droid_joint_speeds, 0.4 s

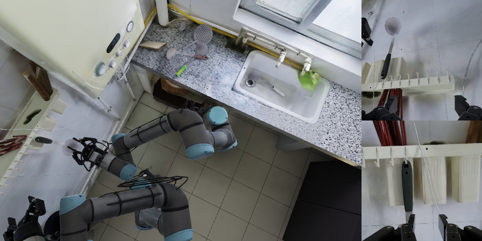R joints 155 -61 86 -203 -136 -176, 366 351 651, 94 33 -3, 32 -94 -4, 40. L joints 144 -116 78 -95 -128 33, 223 561 893, 82 7 -57, -9 100 0, 88. Camera -74 72 1764, 15 -14 -98, -70 -72 0

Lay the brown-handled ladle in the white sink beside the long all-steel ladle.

[-0.36, -0.81, 0.63, 1.12, 0.41, 1.31, 0.54, 0.00, 0.00, 0.00, 0.00, 0.00, 0.00, 0.00]
